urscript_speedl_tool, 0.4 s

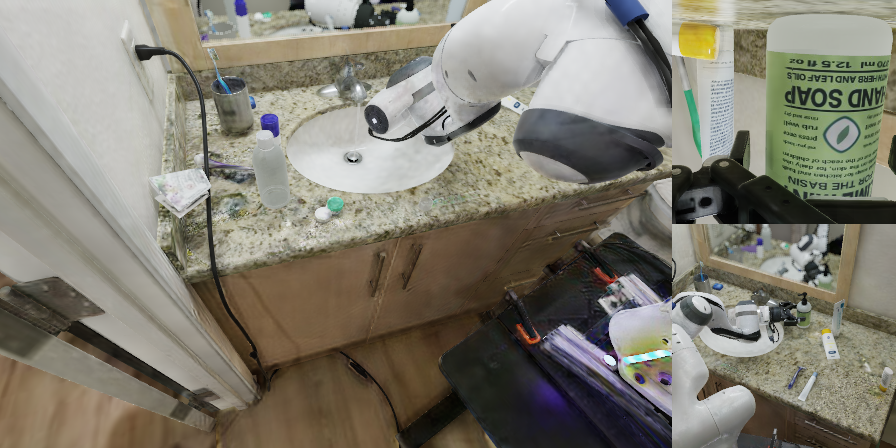R 303 434 878, 60 6 80, -80 -1 60, 88. Camera 509, 2 79 61, 100 -3 0

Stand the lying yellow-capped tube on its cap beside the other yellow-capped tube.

speedl(in_tool([-0.167, -0.020, -0.091, -0.09, 0.07, -0.05]), a=5)
rq_move(0)
